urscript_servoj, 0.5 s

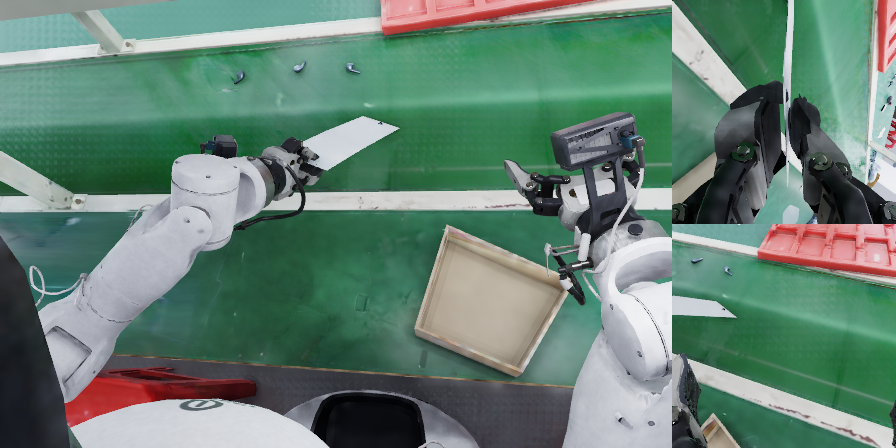R joints -86 -75 120 -128 -48 -27 60, 457 -329 300, 93 29 -24, 31 -95 2, 120. L joints 43 -72 -42 -103 -86 56 60, 509 16 192, 63 -28 -72, 67 -28 69, 1. Camera 140 -201 856, 35 23 -91, 8 -97 -21
servoj([-1.5038, -1.3033, 2.0956, -2.2380, -0.8313, -0.4750, 1.0396]) # right
rq_move(0) # right
servoj([0.7569, -1.2619, -0.7409, -1.8055, -1.4944, 0.9771, 1.0477]) # left
rq_move(253) # left

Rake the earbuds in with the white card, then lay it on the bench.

servoj([0.8619, -1.0254, -0.6947, -2.1517, -1.6932, 0.8774, 1.2261]) # left
rq_move(255) # left
